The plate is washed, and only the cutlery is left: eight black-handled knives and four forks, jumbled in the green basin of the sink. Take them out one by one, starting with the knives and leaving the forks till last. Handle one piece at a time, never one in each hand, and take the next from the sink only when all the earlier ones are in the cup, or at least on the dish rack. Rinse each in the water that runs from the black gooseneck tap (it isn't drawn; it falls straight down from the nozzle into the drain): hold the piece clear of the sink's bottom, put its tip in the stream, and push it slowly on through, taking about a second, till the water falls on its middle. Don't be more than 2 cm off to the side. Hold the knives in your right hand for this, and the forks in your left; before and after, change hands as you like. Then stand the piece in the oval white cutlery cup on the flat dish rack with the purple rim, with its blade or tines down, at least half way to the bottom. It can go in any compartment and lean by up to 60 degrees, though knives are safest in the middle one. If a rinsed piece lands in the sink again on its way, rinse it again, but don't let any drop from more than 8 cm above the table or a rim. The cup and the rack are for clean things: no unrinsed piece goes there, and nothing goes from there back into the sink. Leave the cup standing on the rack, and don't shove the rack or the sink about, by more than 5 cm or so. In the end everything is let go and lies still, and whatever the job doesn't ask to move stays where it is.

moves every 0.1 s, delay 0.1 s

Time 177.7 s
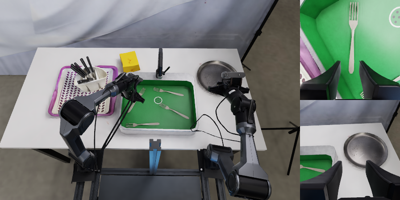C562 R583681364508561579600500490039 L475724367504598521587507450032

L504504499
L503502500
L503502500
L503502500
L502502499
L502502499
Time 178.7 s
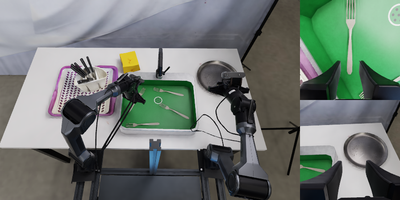C562 R583681364508561579600500490039 L476726367503598520586508449032

hold
L500506501
L500513503
L500523504
L499529504
L497525502
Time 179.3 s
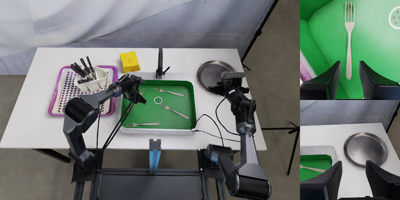C562 R583681364508561579600500490039 L478730368504598521586507449032

L496522501
L496520501
L496519501
L495517500
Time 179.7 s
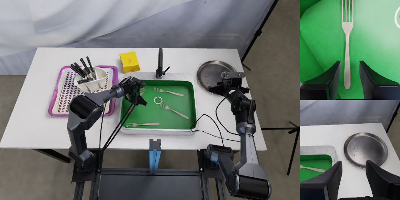C562 R583681364508561579600500490039 L479736369505598520585507448032

L494512499
L494511500
L494511500
L493512500
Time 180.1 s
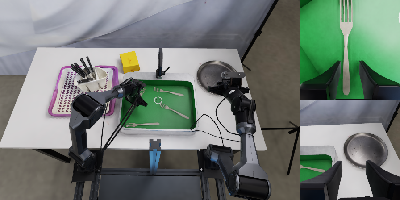C562 R583681364508561579600500490039 L479740370505598520585506448032

L493512500
L493511500
L492508500
L492506499
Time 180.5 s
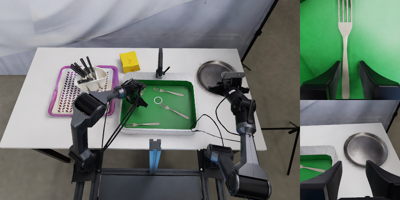C562 R583681364508561579600500490039 L479742370505598520585506448032

L492504499
L492504499
L492504499
L492504499
L493504498
L493504498
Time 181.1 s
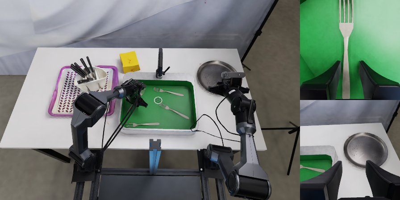C562 R583681364508561579600500490039 L479743370505598521586506449032

L494504498
L495504498
L496504497
L496504497
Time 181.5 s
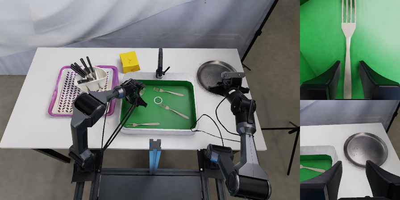C562 R583681364508561579600500490039 L479743371505598521586507449032

L497503497
L497503497
L497503497
L497503497
L498503498
L498503498
L498502498
L498503498
L498503498
L498503498
L498503498
L498503498
L498503498
L498503498
L498503498499501500468
L498503498499501500468
L498502498499501501484
L499502498499500501492
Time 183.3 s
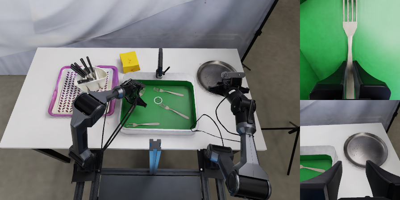C562 R583681364508561579600500490039 L478743371505598521586507449009

L499502498499500500492
L500502499500500500492
hold
L499502499
L499502498
L499502498
L499502498
L499502498
L499502498
L499502498
L499502498
L499502498
L499502498
L499502498
L499502498
L499494498
L499486497
L499473497
L500459496
L506448497503501499492
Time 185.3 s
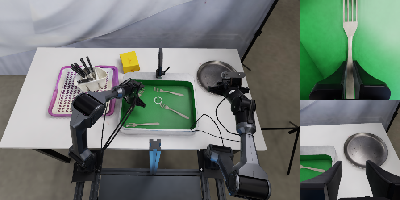C562 R583681364508561579600500490039 L475741367500599517586508449009

L513441501507502498492
L518446500513506502492
L520454495517510507492
L520465493520512509492
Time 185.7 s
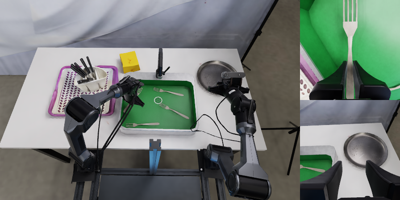C562 R583681364508561579600500490039 L474730365495598520583515447009

L518472492520513509492
L516479492520513509492
L516481492519514508492
L518482493519515507492
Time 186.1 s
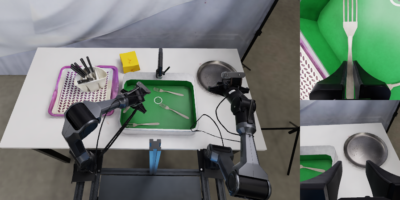C562 R583681364508561579600500490039 L476727362484591538570538439009

L519483493519515506492
L518485494518515505492
L517486496516514504492
L516487498512511502492
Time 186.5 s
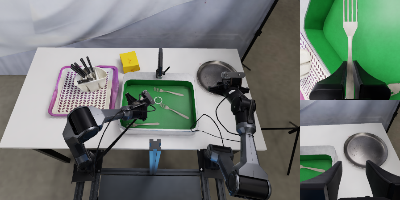C562 R583681364508561579600500490039 L477727359480581556551557436009

L517488499510510502492
L518491500510510503492
L518493500510511504492
L516492500508508502492
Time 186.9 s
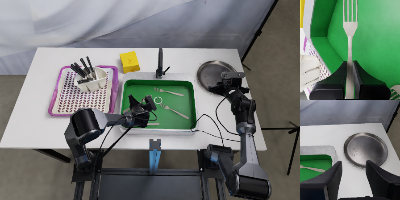C562 R583681364508561579600500490039 L479727359481573565538567436009

L514490500505504499492
L513489500503501496492
L512488500503501495492
L512488500503501495492
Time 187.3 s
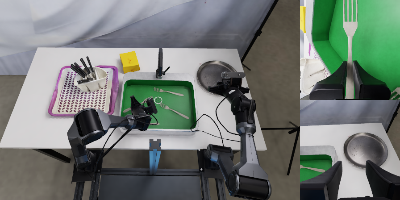C562 R583681364508561579600500490039 L479728359480570568531571436009

L512488500502501495492
L511489500502500495492
L509490501502500496492
L506493500501500497492
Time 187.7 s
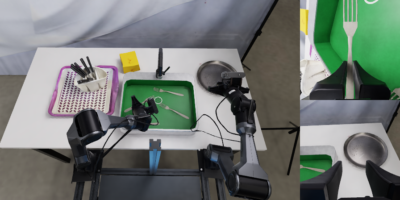C562 R583681364508561579600500490039 L481727359483570570532571437009

L503497500
hold
hold
hold
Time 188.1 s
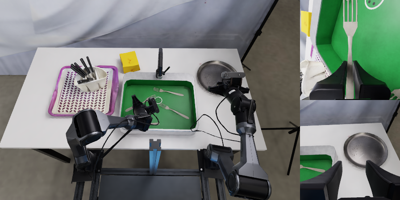C562 R583681364508561579600500490039 L482725359484569570534571438009

hold
L504500502
L508499505
L514500508
L516502511
L518503512
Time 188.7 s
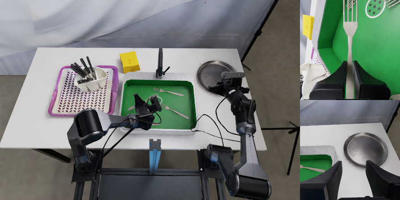C562 R583681364508561579600500490039 L487724361486569571535571438009

L519504512
L518504513
L518504513
L517504513
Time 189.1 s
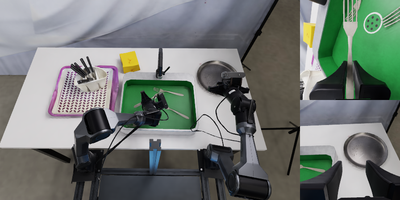C562 R583681364508561579600500490039 L495724365486569571535571438009

L518504513
L518504513499499502492
L518504514
L518504514
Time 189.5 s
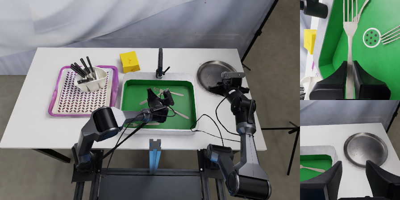C562 R583681364508561579600500490039 L503724369486569571535571438009

L518504514
L513504511
L509504508
L504504506
